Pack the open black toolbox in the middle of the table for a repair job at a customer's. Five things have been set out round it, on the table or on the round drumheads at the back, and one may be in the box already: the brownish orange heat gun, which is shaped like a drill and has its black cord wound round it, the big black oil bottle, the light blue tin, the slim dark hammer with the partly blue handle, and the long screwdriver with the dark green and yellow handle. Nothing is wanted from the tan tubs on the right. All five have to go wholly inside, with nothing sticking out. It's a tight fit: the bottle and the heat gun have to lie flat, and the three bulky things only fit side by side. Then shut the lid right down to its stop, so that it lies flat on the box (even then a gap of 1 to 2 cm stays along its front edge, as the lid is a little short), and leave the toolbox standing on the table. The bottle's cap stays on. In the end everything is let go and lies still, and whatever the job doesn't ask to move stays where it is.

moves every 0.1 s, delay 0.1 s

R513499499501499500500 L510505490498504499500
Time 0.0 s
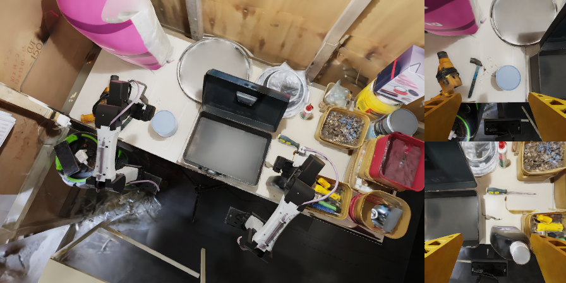C580 R583781279517590541593500463094 L435782338519590539592498460094

R525498497502498499500 L519510480497507497500
R533496499503495499500 L530511473498511495500
R534491503506492497500 L535505471502512493500
R533487506508490496500 L539500473504512490500
R521487506507491496500 L529498481503508492500
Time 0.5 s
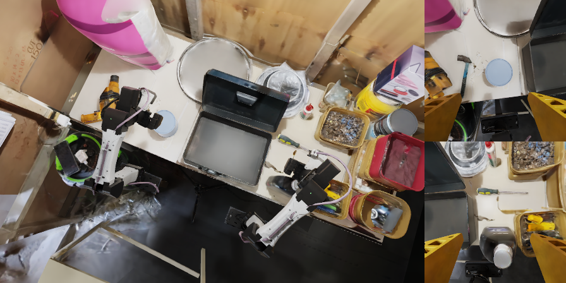C580 R595782276517590540592500460094 L443788330524592532586495449094

R522487507507490496500 L530500482502508491500
R527486507508491496500 L534502482503510491500
R535486506508491495500 L540503476503513490500
R523488506507492496500 L528499482503508491500
R523488506507491496500 L528499482503508491500
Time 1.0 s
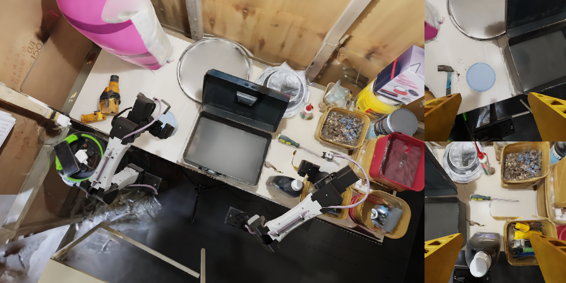C580 R607780276517587545594500465094 L456792323535589530577491437094

R526485506508491495500 L532500482503510490500
R534486505508492495500 L539502477503512490500
R522490505506493497500 L527500483502508492500
R515491504505493498500 L527500482501508492500
R512490503505493498500 L531499482502510491500
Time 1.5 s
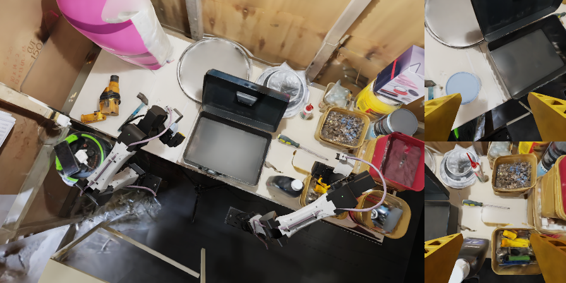C580 R618779276517585551595499469094 L468795317546585528567488427094

R517490502505493498500 L538501478503513490500
R512493503504494499500 L526500483502509492500
R506494504504495499500 L526500481501509492500
R501492505504496498500 L531499480502510491500
R499491504504497498500 L538500477502513490500
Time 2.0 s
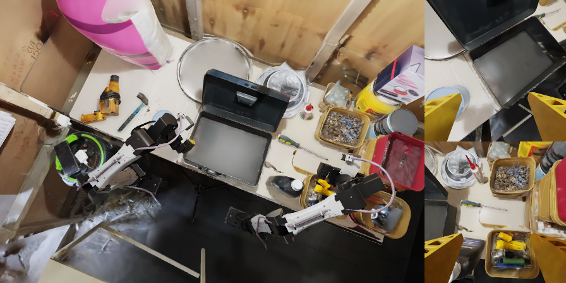C580 R623779275515584552596500472094 L481797311556580523555486418094

R500491503503497498500 L526500482501509493500
R500491503503497498500 L526503483500509493500
R500494503503498499500 L532505482501511493500
R500499502 L539508477501513493500
L528507481499510495500
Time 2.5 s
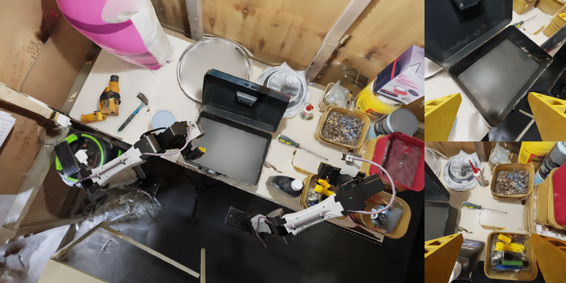C580 R623776276516582555597499475094 L494799304567572519541485410094

L527507481499510495500
L532504481500511493500
L539506476501514492500
L528507480499511495500
L527508480499512496500
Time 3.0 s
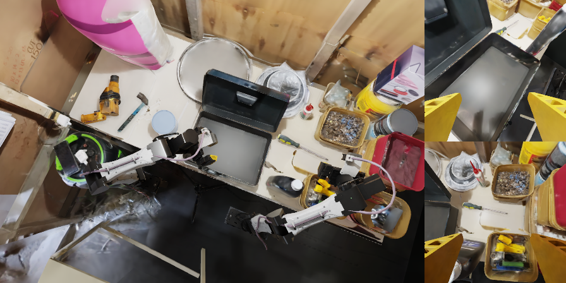C580 R623776277515582556597500475094 L507802297574566510527485405094

L532505479501513494500
L539507475502516493500
L527507479501513495500
L527507479501513495500
L531504478502514494500
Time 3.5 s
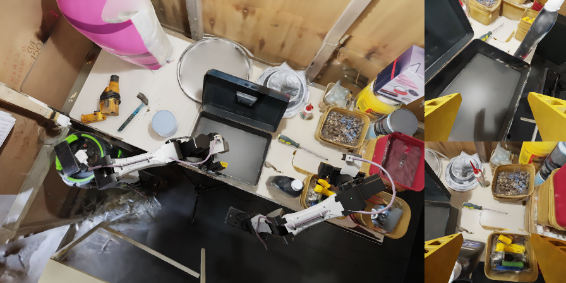C580 R623776276515582556597500475094 L519805291579561501513484402094

L538506473503517493500
L529503478502514495500
L531495479503514492500
L538488479504515489500
L545487476504517487500
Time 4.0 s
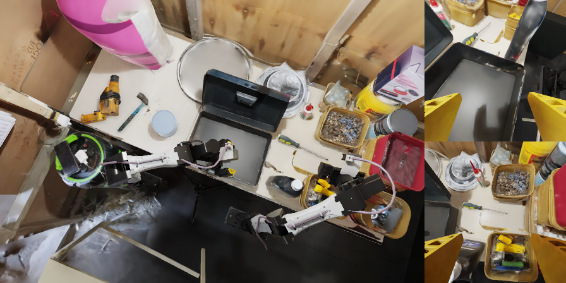C580 R623776276515582556597500475094 L530812284581558491499486401094

L535488479503514490500
L534488478503514490500
L539485477503515488500
L545486474504517487500
L534489478503515490500
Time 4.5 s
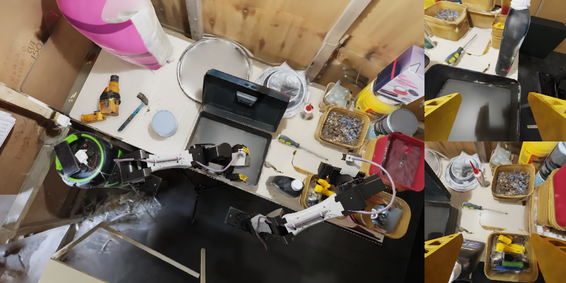C580 R623776277515582556597499475094 L544814278584550480483489402094

L532488479503514489500
L532484480503514488500
L533483479504513488500
L528486480503512490500
L524485482503511490500
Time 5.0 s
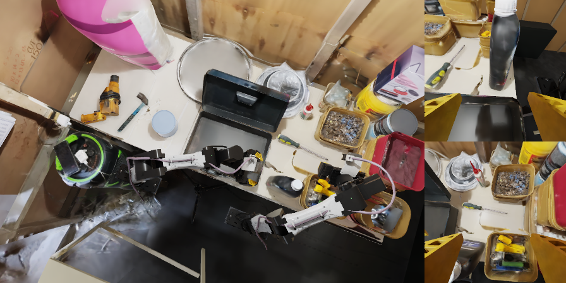C580 R623776277515582556597499475094 L555815272585544470470493405094

L519485486502509491500
L517484488502508491500
L515484488502508492500
L515484488502508492500
L515484488502508492500
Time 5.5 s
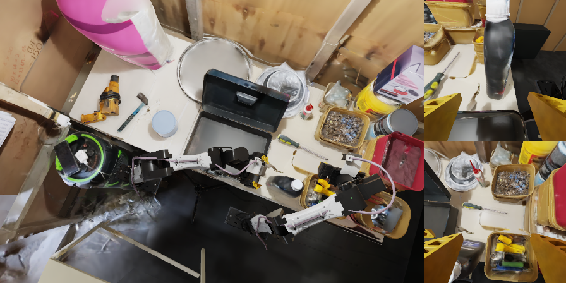C580 R623776277515582556597499475094 L561816269585540465464496407094

L515485488502507492500
L514485488502507492500
L512485489502506493500
L509485491502505494500
L508485492502505494500
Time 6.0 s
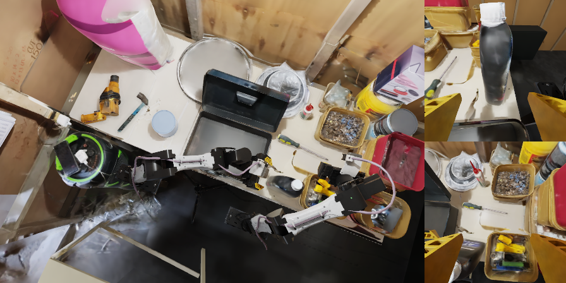C580 R623776277515582556597500475094 L563815268585538463460498408094

L507485493501504494500
L507486493501504494500
L506487493501504495500
L505490494501504496500
L503493496501503497500
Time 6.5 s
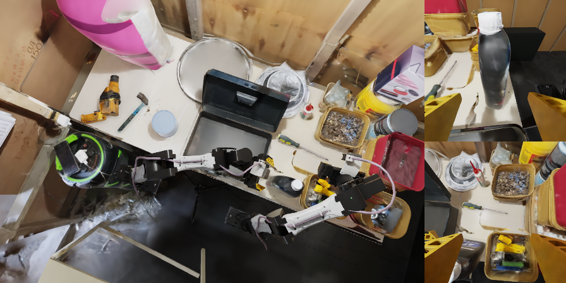C580 R623776276515582556597500475094 L565813267585535461458500409094

L501497498
hold
hold
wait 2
L507510498499499501500
L514520495499499502500
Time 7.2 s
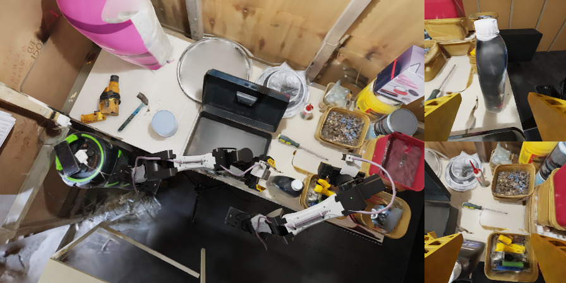C580 R623776276515582556597500475094 L565812266585534459456502410094

L521527492499499503500
L525528492498499502500
L527520494
L524513496499496500500
L518507498499496500500
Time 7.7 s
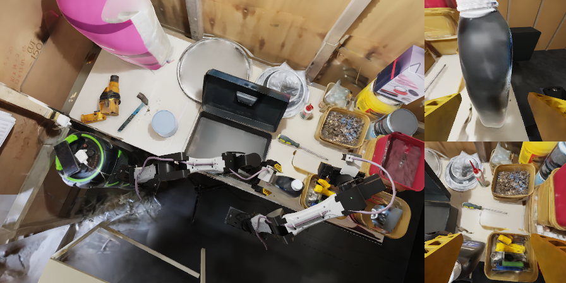C580 R623776276515582556597500475094 L574822261583534456453501412094

L516505499499496500500
L515505500499496500500
L513506501499495501500
L511507501499495502500
L509507502499496502500
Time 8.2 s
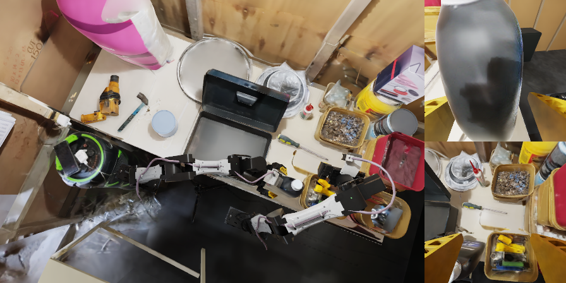C580 R623776276515582556597500475094 L580824258584533456453502412094

L509507502499496502500
L508509502499496503500
L507510502499496503500
L505509502499496503500
L503507504499496503500
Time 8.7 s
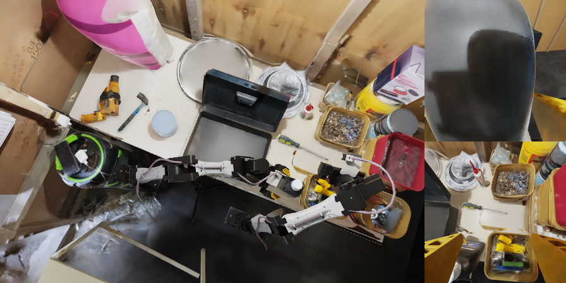C580 R623776276515582556597500475094 L583825257584532456453503412094

L502505505499496503500
L502504505499496503500
L501505505499496503500
L501506505499496503500
L501506504499496503500
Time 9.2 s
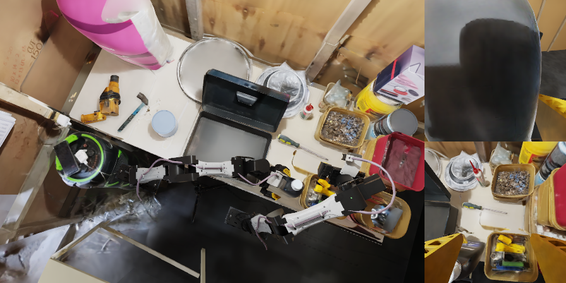C580 R623776276515582556597500475094 L584825257584532457454503411094

L500505503499497503500
L500503502
hold
hold
hold
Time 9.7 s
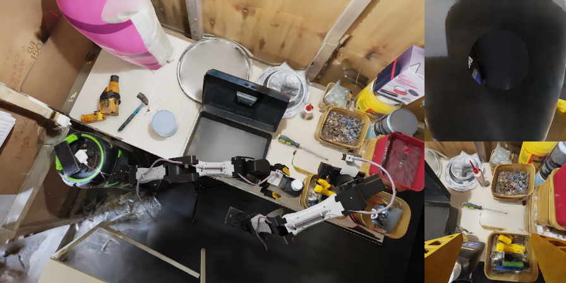C580 R623776276515582556597500475094 L584826258585534459457501410094

hold
L500500499500501500460
L500499499500501499460
L500499500500500499468
L500499500500500499479
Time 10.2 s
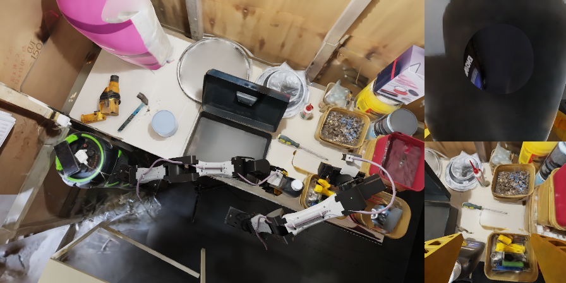C580 R623776276515582556597500475094 L584827258585534459457500410062

L500499500500500499480
L500500500500500499480
hold
hold
hold
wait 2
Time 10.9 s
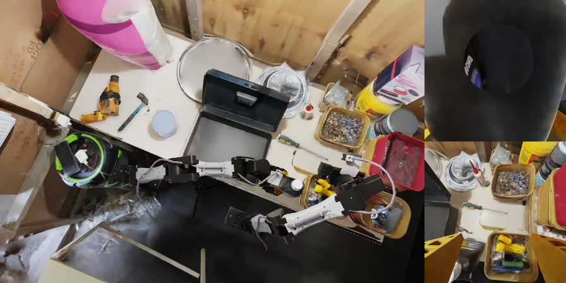C580 R623776276515582556597500475094 L584827258585534460457500410061

hold
L499485500501501498490
L499469501502501496490
L498457502502501496490
L497444502503501495490
L496432504503501494490
L495421506503501493490
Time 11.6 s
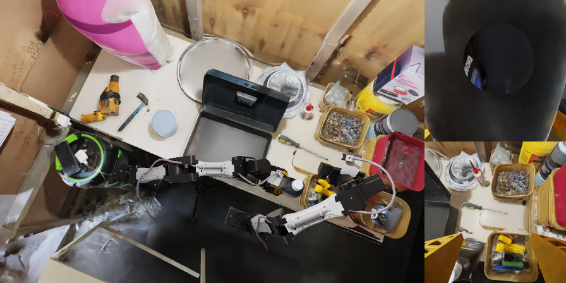C580 R623776276515582556597500475094 L584826258584537460456500410061

L497423505503501491490
L498424503502501488490
L500425503502501486490
L500426503502501486490
L500426503502501486490
L500425502502501486490
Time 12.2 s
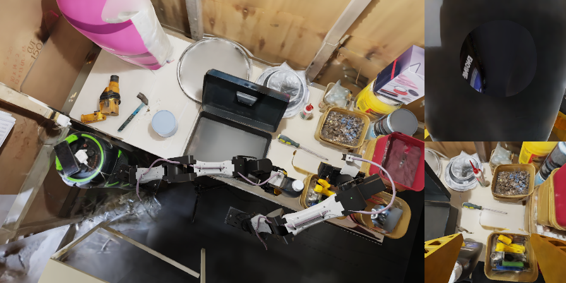C580 R623776276515582556597500475094 L582826258581542459456499410061

L500427502501501486490
L500428502501501485490
L500424505507502484490
L498425507513503484490
L496435509519504485490
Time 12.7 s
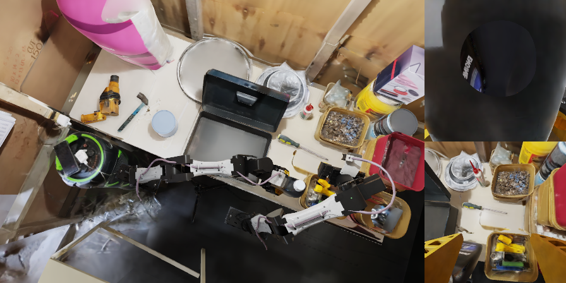C580 R623776276515582556597500475094 L583815258583539460455504411061

L495449511522504487490
L495464512525504489490
L495472514526503491490
L493475516527503491490
L491472518527503490490
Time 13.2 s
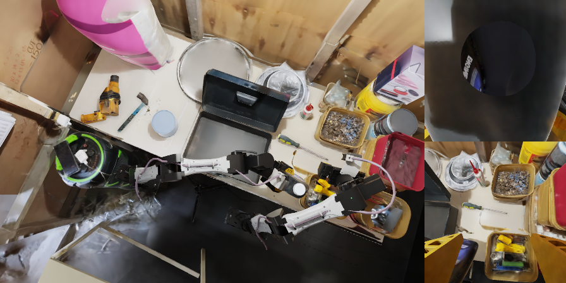C580 R623776276515582556597500475094 L581801262585539464451532419061

L488468520528504489490
L486465521528504489490
L481468523528504490490
L478473524528504491490
L472484526528504494490
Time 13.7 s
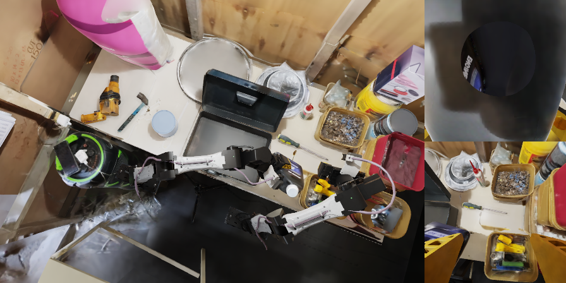C580 R623776276515582556597500475094 L577794270586543472450560438061

L467500528528504498490
L466517528528504502490
L468527528528504503490
L470532526527503504490
L470531524527504503490
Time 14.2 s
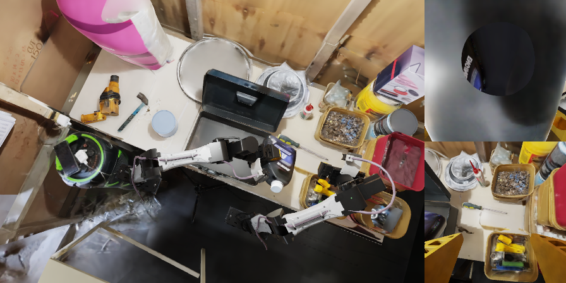C580 R623776276515582556597500475094 L565788282588544482452581465061

L468529523525504503490
L465528523523504503490
L466527523520504503490
L467533521519504504490
L471538517518504504490
